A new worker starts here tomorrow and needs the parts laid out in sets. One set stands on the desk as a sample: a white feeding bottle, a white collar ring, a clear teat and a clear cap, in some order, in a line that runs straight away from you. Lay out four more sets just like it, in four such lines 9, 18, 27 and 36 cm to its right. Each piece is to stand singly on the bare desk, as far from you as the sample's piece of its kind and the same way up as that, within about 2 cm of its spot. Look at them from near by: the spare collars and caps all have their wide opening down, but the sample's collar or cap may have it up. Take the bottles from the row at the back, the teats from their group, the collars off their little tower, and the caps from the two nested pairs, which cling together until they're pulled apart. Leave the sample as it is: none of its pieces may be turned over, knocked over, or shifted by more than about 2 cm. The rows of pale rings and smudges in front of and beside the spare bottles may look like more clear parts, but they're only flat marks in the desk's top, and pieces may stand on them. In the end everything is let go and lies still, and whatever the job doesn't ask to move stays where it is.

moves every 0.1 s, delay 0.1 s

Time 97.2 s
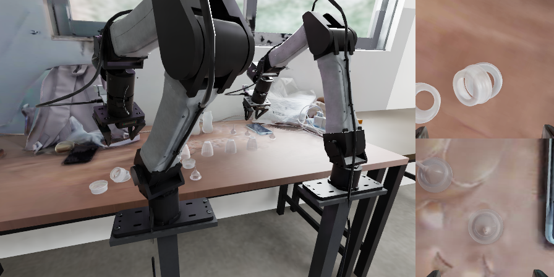C520 R548559478485590541594500534049 L439551380472590532574499568060

R498546507 L479516470499530501500
R499570504493500497500 L477519467499542501500
R502579496489500496500 L482518474500545502500
R504571491489500495500 L488514484502545502500
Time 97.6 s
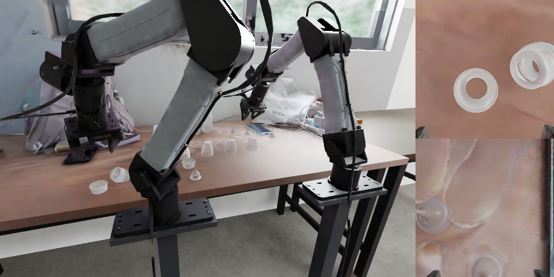C520 R545565485482586547594500535049 L430556367478592533582499557060

R504547490492500496500 L494502498504534505500
R504533490493500497500 L494494505505523506500
R505529488493500497500 L494489509505514506500
R505529488493500497500 L494490507504508504500
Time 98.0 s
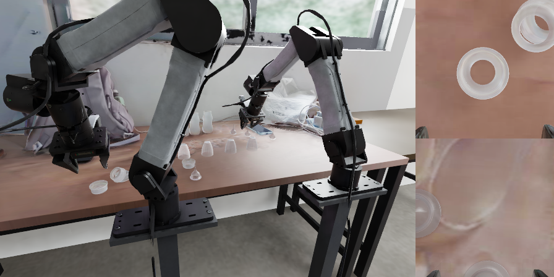C520 R545572486483588545594500535049 L429561363489592538595498532060

R505529488493500497500 L495491506503505503500
R505529488493500497500 L495491506503503502500
R504525489494500497500 L496493504502502501500
R503515494496500498500 L498496503
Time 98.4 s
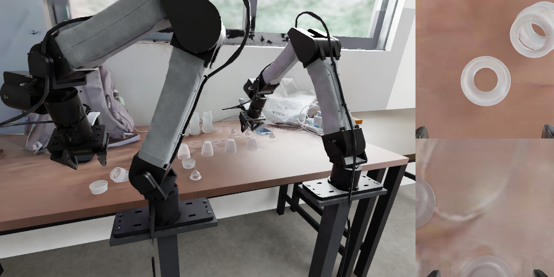C520 R546577484484590542594500535049 L428559364488591541596500527060

R501505498 L499499502
hold
hold
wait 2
R500500500500500500467 L499511503
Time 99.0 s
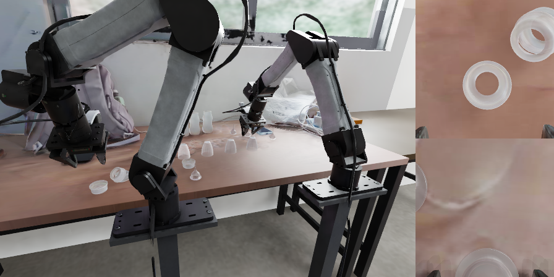C520 R546580483485591540594500535049 L427559364489590541597500526060

R500500500500500500467 L499523506
R500500500500500500485 L501542511
R500500500500500500493 L509559513499500495500
R500493500501500501493 L513555509498499493500
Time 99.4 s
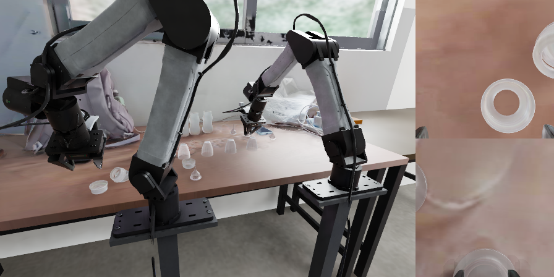C520 R546580483485591540594500535022 L423565368484589543597506524060

R500486500503500501493 L514545504498498493500
R499470499503499501490 L512528500498497495500
R499455497503499501490 L512518497497498495500
R490439483505494502504 L511512496497498496500
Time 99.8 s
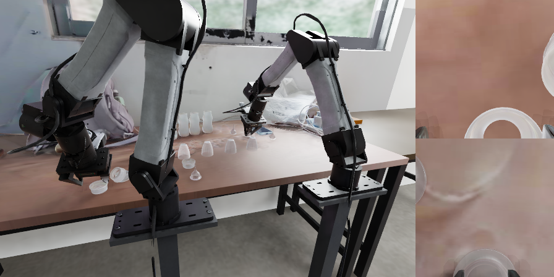C520 R547580481486592537594500535022 L424576371487589544597502524060

R479426474508488503500 L509510496497498497500
R470436454509482503500 L509510496497499497500
R465460435506476503490 L509510496498499497500
R465483424502474502490 L508509496498499498500
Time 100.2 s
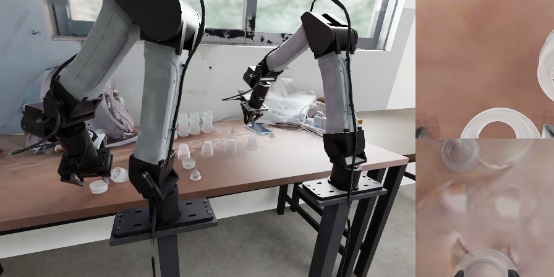C520 R542563469482591538590499544022 L425577371488589544597501525060

R466491423502474501504 L506507496498499498500
R466489425503474502500 L501502498
R465487426503474503500
R466487427503475504490
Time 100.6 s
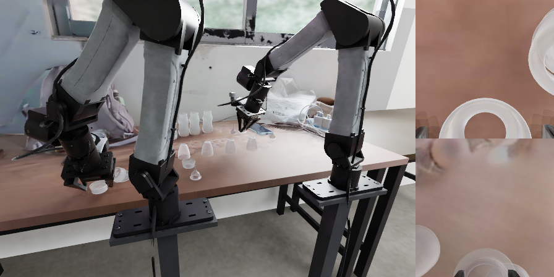C520 R532563443474592530575499567022 L427579370489590541597500526060

R467489425502475503504
R469491423502476503500
R470492423501477503500
R474504427501479502490
